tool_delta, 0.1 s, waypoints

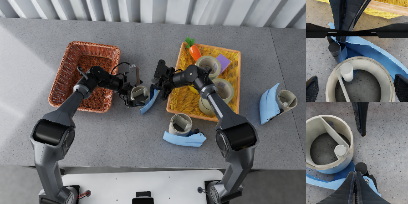R 47 801 422, -58 79 18, 28 -1 96, 0. L -21 813 397, 72 69 9, 11 2 -99, 96. Camera 868, 4 92 40, 100 -4 0

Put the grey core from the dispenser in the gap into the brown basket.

R495499506501499502500 L497504504499500500501
